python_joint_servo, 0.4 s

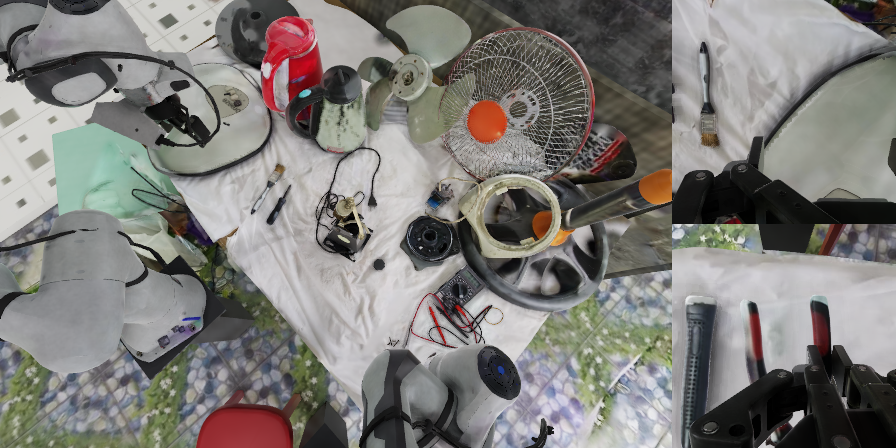R joints 7 -11 -1 -167 3 138 -1, 251 -246 66, -32 -1 -95, -6 100 1, 14. L joints 144 69 -115 -152 59 98 -32, 294 491 208, 0 0 -100, -35 94 0, 88. Camera 241 -52 875, 21 22 -95, 71 -70 0
right.servo_j([0.126, -0.188, -0.018, -2.909, 0.045, 2.404, -0.009])
right.gripper.move(0.014)
left.servo_j([2.511, 1.208, -2.003, -2.655, 1.036, 1.705, -0.558])
left.gripper.move(0.088)

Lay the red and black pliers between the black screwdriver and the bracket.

right.servo_j([0.123, -0.255, -0.013, -2.941, 0.030, 2.374, 0.010])
right.gripper.move(0.000)
